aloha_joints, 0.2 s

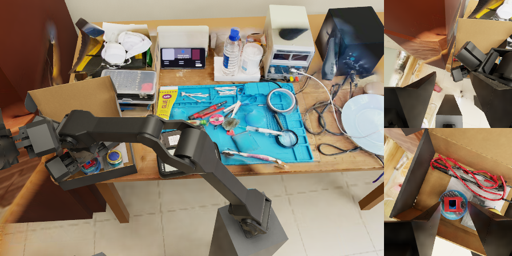R joints 53 125 103 -53 10 34, 311 137 58, 30 10 -95, 31 -95 0, 42. L joints -4 62 89 -80 -3 -3, 233 224 313, 61 1 -79, 1 -100 0, 55. Camera -179 10 859, 51 -19 -84, -36 -93 0
[-0.068, 1.082, 1.562, -1.390, -0.050, -0.061, 0.64, 0.933, 2.175, 1.797, -0.932, 0.182, 0.591, 0.49]

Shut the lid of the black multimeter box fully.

[-0.068, 1.082, 1.562, -1.390, -0.050, -0.061, 0.65, 0.933, 2.176, 1.797, -0.930, 0.182, 0.591, 0.50]
